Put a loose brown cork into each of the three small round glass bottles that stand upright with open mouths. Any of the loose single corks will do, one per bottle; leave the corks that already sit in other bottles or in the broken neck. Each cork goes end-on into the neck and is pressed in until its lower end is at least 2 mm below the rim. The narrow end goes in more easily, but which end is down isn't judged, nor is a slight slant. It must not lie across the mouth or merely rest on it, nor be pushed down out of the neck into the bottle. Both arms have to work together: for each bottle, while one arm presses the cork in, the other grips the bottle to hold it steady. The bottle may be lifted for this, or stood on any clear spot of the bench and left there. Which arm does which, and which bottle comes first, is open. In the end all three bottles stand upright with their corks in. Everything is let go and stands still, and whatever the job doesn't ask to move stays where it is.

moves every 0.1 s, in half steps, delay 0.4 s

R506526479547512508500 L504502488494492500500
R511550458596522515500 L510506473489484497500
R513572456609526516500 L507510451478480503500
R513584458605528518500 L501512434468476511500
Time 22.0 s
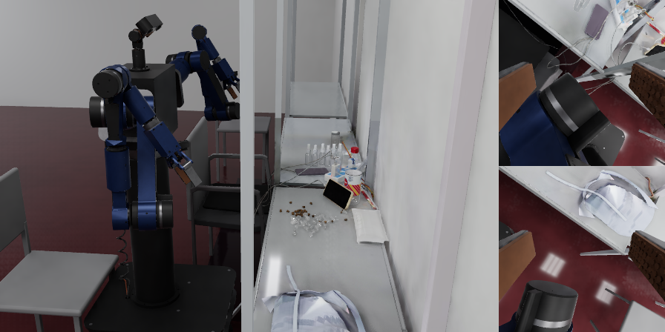C520 R465631569553585501538477411075 L491631828553585494545466417075

R513596464601528519500 L493520429461466522500
R515600470599528518500 L501518426454456526500
R513600483597524520500 L500520424452456533500
R508598493594520521500 L500522424451456537500
R509596508592520522500 L503524421451452544500
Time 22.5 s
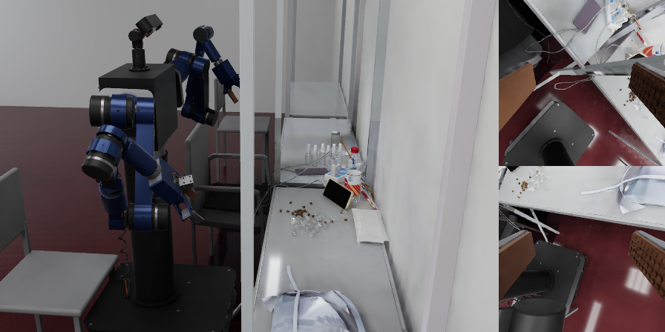C520 R469651558550561562514565425075 L494633813551584482567448447075

R508598518592518524500 L506526416450450546500
R508598531590520525500 L508528417453452547500
R508598537589522527500 L509528421455450549500
R507596546588524530500 L513530420456450551500
R506594551586526530500 L517530418456448553500
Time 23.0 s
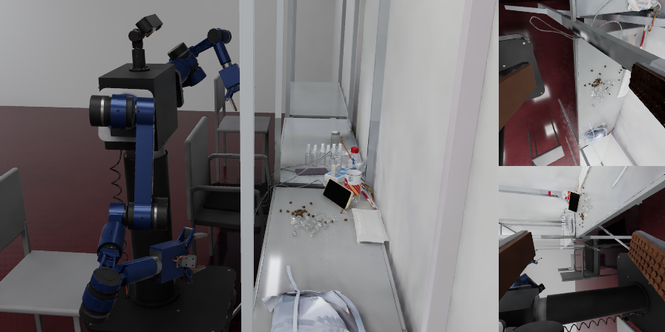C520 R472677559557506582487599502075 L497637790534585459594467508075

R506596557585530533500 L516532423461450553500
R504596564585532535500 L518530427462452551500
R503598579585532539500 L520530428462450551500
R503600590587530545500 L521530430465448552500
R506590561576520551500 L521532432466450551500
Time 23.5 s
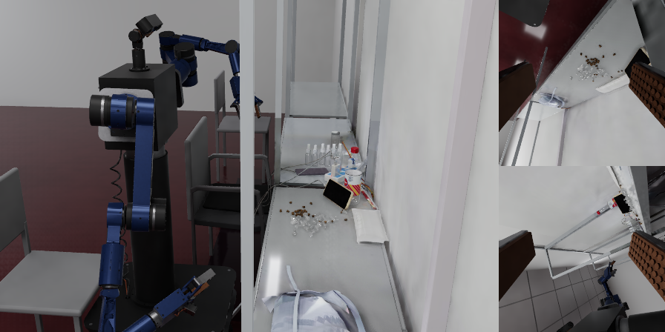C520 R475700570576470557473566570075 L502643770522577440583517553075

R513582532569512555500 L525532430466448551500
R515566512560506560500 L527532434468446555500
R514558516555500564500 L527530434470446554500
R511544515551498565500 L530534433470444556500
R507534521548496568500 L532536432469442559500
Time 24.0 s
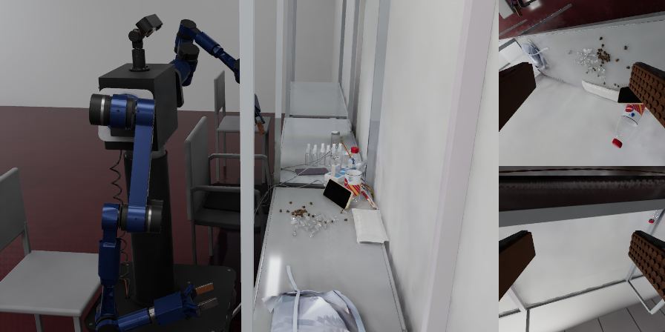C520 R479727587598488516482483597075 L511651750523563426523571567075

R503518535546496569500 L530534437474444555500
R503506547544498568500 L527530442479448551500
R504490564544500570500 L529532442480446555500
R508474573541502566500 L532532443483444556500
R511454591542502562500 L532532443487442557500
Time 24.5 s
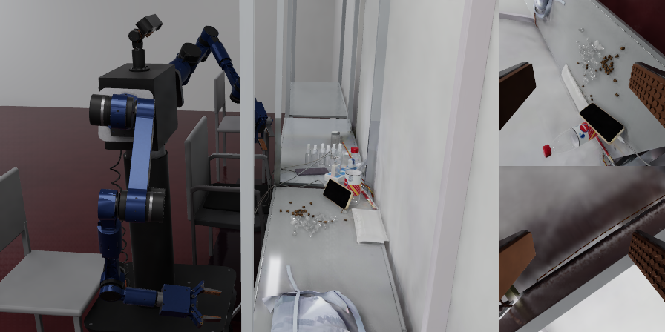C520 R481739595587542525509436576075 L522659734534557426451578538075

R513440603541504560500 L528532444489440556500
R512428606541508560500 L523528450494442552500
R514420605542510558500 L521524457499444547500
R519414601542510556500 L519520462500438544500
R523406602542510558500 L517522463503434546500
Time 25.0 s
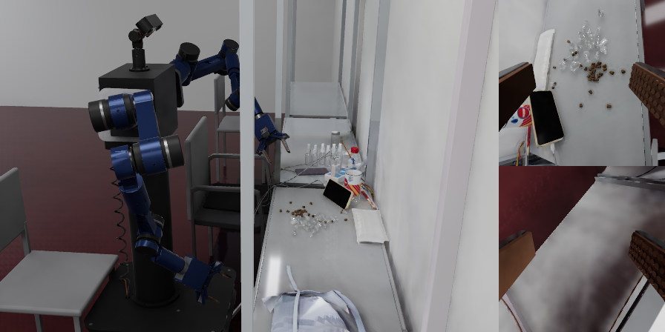C520 R481733615554571545551430550075 L531669722540567438411545492075

R577392584542514549500 L514522466505430540500
R628384569541520541500 L511520471508426537500
R644402553541526541500 L508516474506428532500
R641430537540528544500 L508514478507428527500
R623442535539524540500 L503514484508434523500
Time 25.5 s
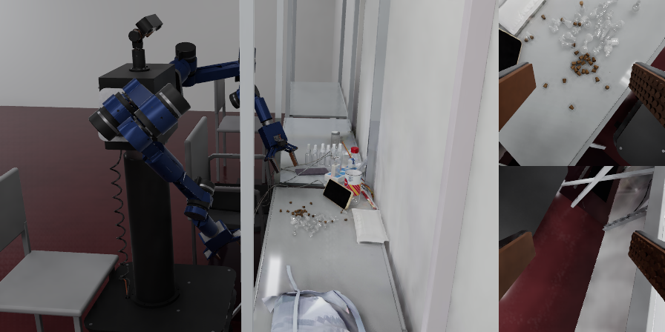C520 R494707640520567572590459514075 L538677714537587468428505431075

R608452534535520535500 L501508485506442519500
R570470525525512525500 L499504490504460511500
R537484517515506512500 L497502491502476506500
R513492513506502506500 L497502497501488504500
R497498509
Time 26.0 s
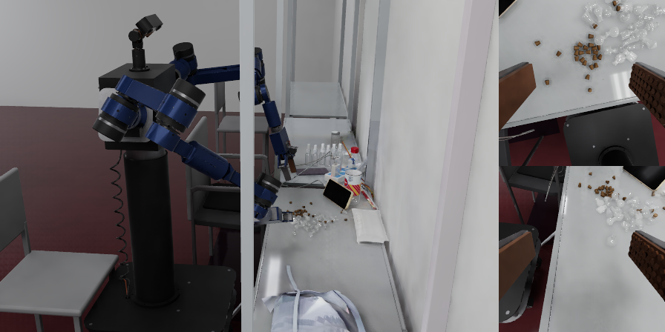C520 R528689648518546587598494483075 L540681710527596494481499402075

R492500509
R492500507
R492500507
R492500507
R495500504
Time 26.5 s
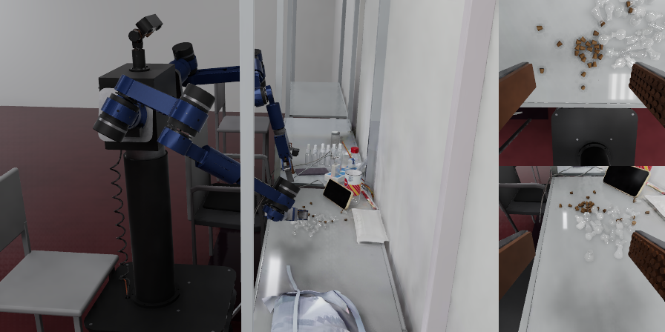C520 R532688649519543588598498480075 L540682709525597497489500401075

R496500501
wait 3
R506512511506502500489 L512516504504518507460
R511524520512506498489 L522534508510534511460
R513536527516508497477 L528546514513544515460
R516542530518506496485 L528554514515552518476
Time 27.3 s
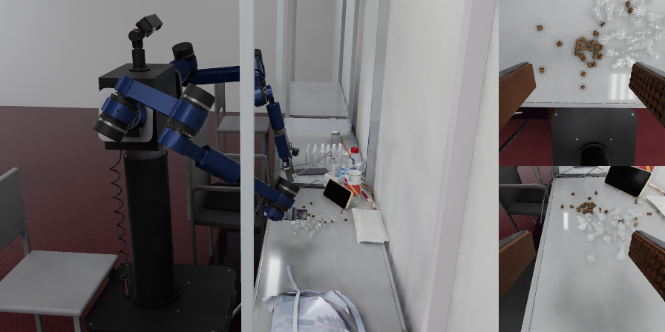C520 R531687650518543589598499481075 L540682709525597497489500401075

R516544530518506498478 L530556515510554518493
R515542531518508498487 L528556514508554516500
R510536524514506497486 L528556516505552515500
R506532517508504499494 L524556515503550514500
R503524509 L517548513499536511500
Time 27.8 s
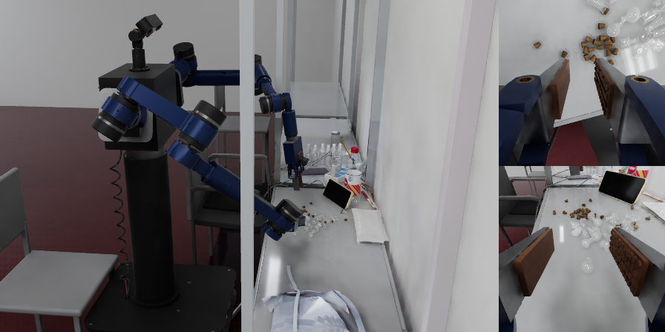C520 R536697657525527593597498475040 L548694713510600500441506419022

R499518504 L511538507500522506500
R499512503 L506526504501512502500
R500508500 L500518500499506503500
R500504500 L500508500
hold
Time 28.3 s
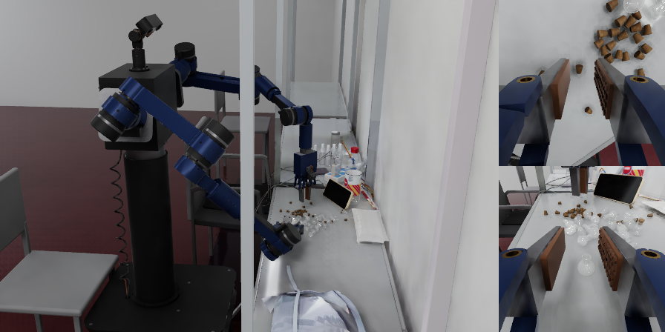C520 R537703660527522594596499472030 L554706717501600500417501445022

hold
hold
R502508499 L500506500500500500491
R501514497 L500510500500500500491
R502520499 L500514500500502500494
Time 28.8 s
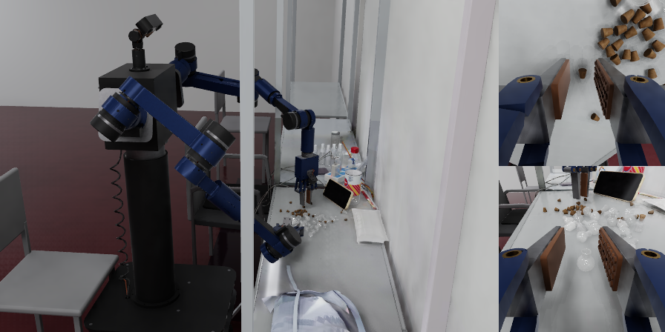C520 R537704661527522594596499472030 L554708717500600500416500446022

R504522499 L499516498
R502520499 L499514498
R502518499 L497512499500502500500
R502514499 L498510501
R500508500 L500506500
R500504500
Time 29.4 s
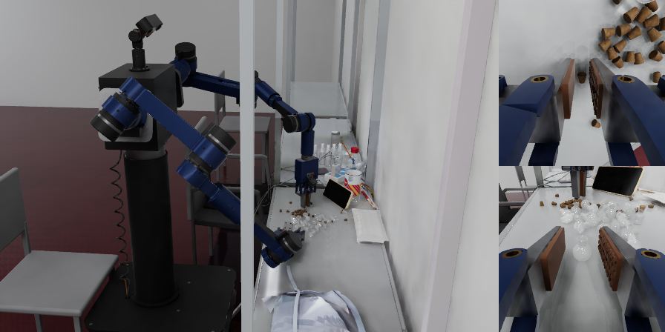C520 R538709660528522594596499472030 L553712717500600500415500447013

hold
hold
hold
L500502500
L500504500
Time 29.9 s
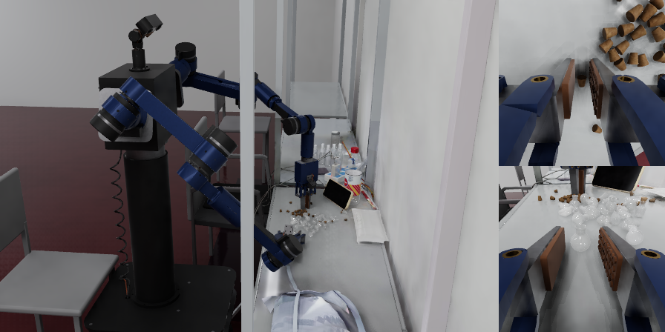C520 R539711660528522594596499472030 L553713717500600500415500448013

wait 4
L500500500
R497500499
R497500499502500499495 L500500500500500500495
R500500500502500499495 L500500500500500500495
R498502501500500500493 L500500500500500500495
R498500501500500500493 L500502500500500500495
R500500500500500500493 L500502500500500500495
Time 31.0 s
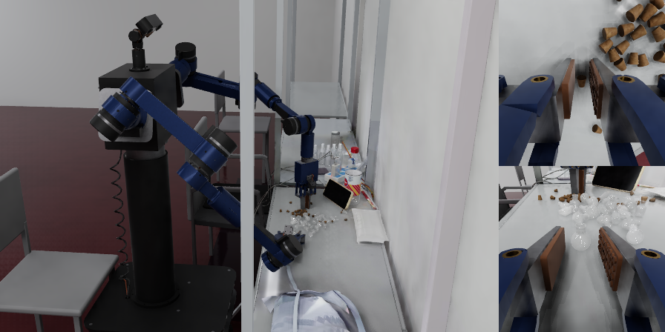C520 R538711660527521594596499472027 L553713716500600500415500448010

R500500500500500500493 L500500500500500500495
R500500500500500500493 L500500500500500500506
R500500500500500500493
R500500500500500500495
R500500500500500500495
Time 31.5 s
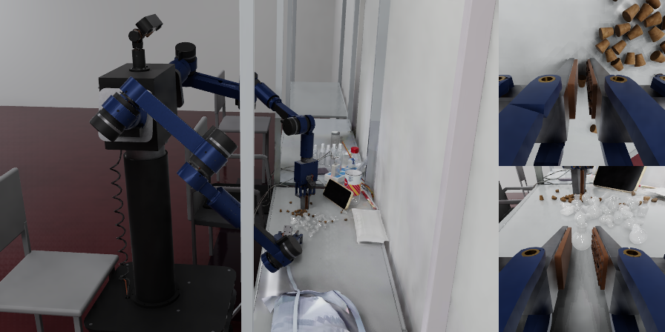C520 R538711660527521594596499472017 L553713716499600500415499448007

R500500500500500500506 L499482498502496499500
L498464494502492499500
L494460475499466496500
L489462460498440494500
L481470443495426497500
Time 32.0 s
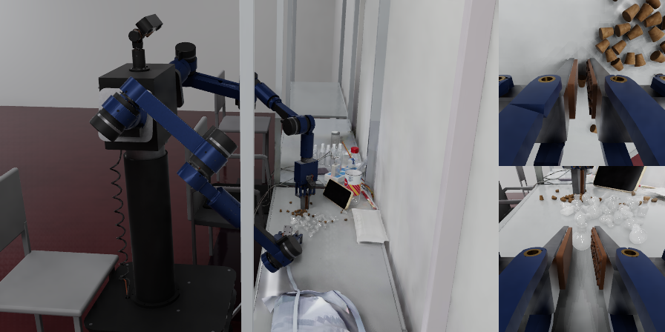C520 R538711660527521594596499472016 L553712716500600500415500447008

L477478432489414499500
L477482425483414506500
L479484425477416512500
L478486415466418520500
L478488408458424527500
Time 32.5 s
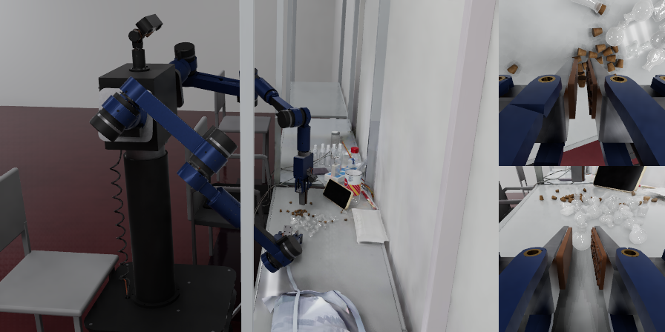C520 R538711660527521594596499472016 L549703703502600495468496405008

L481490399447436530500
L479494387438446529500
L481494392429462515500
L481494399423476498500
L483494436437494470500
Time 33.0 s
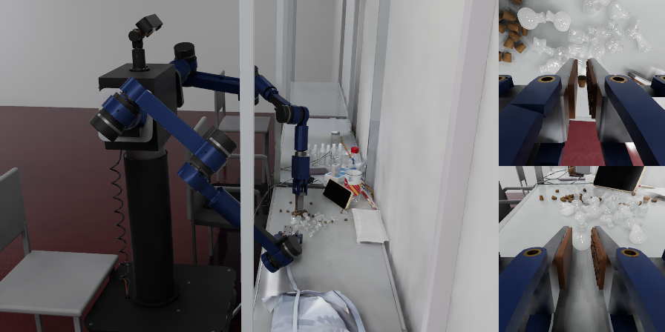C520 R538711660527521594596499472016 L543699679496591460535464414008

L483492461452502444500
L478492480474514429500
L477496495490520432500
L489496499499510454500
L491500505509516444500
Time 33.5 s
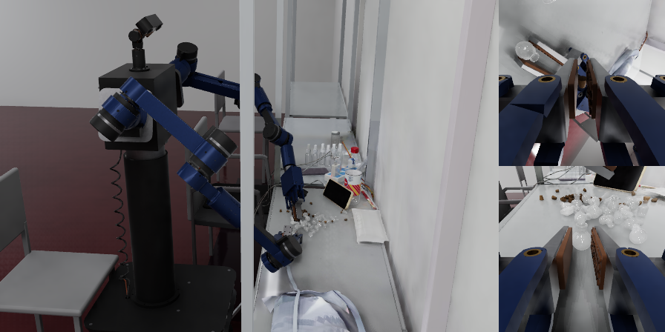C520 R538711660527521594596499472016 L539695655516546413525413458008

L491496505512526422500
L492500509516530417500
L492506513521530417500
L501508516520524420500
L506512519520520422500
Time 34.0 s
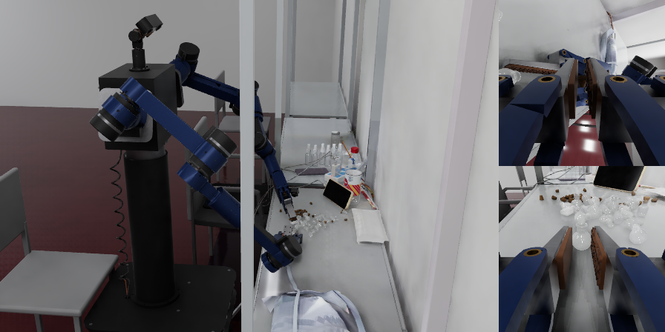C520 R538711660527521594596499472016 L536693655524537410466417457008

L507518521521510430500
L513520521521502436500
L510524511514498460500
L507526502508498480500
L505522496505500490500
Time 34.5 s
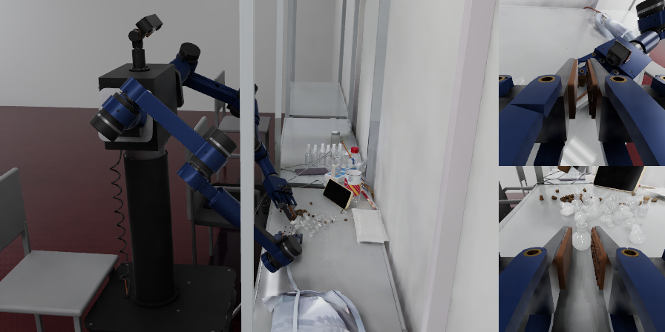C520 R538711660527521594596499472016 L538696660536534413411484458008

L504516494
L501508496
hold
hold
hold
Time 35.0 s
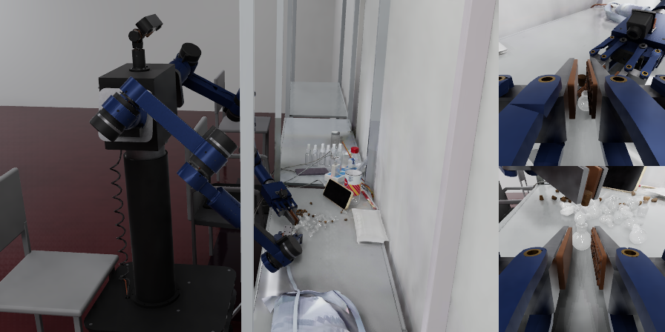C520 R538711660527521594596499472016 L540701660541533415410500457008

L496506501
L492512503
L494512500
L496510501
L498504501
hold
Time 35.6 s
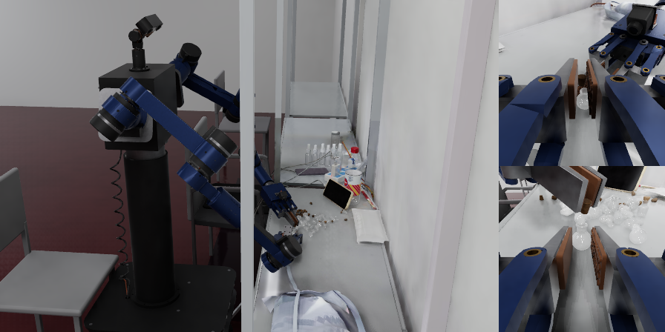C520 R538711660527521594596499472016 L539702660541533415410500457008

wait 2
L502502499
L502504499
L501504497
L501504497
L501502497
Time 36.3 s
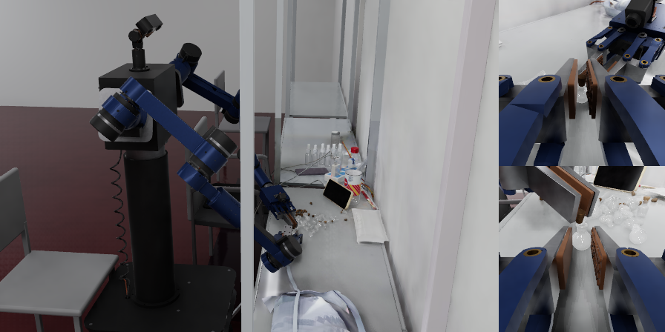C520 R538711660527521594596499472016 L538703660541533415410500457008

hold
L502502499497498497500
L502504499492498496500
L498506501488500496500
L499504503484500491500
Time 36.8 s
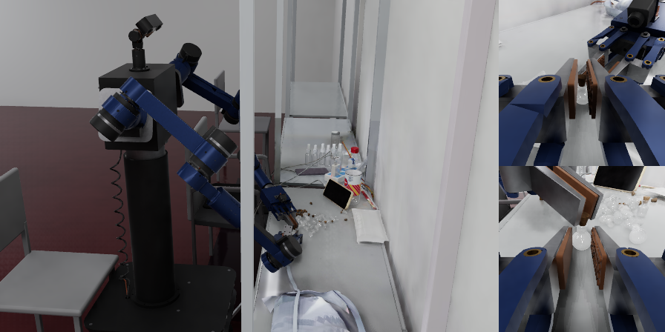C520 R538711660528521594596499472016 L539704660541532415410501456008

L495504504484500491500
L495504504484500491500
L496504501492500494500
L496504499
hold
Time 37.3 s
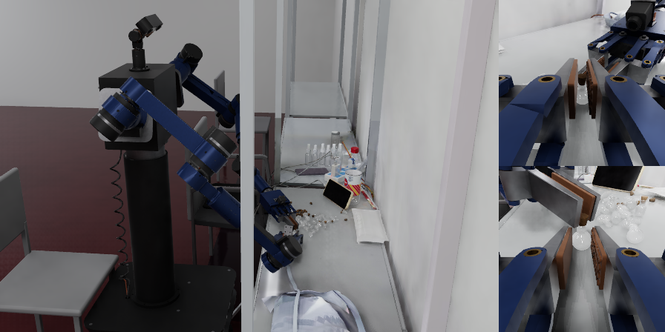C520 R538711660528521594596499472016 L539704660543520412410500456008

hold
hold
L499498498498502501514
L500498500498502501508
L498490501
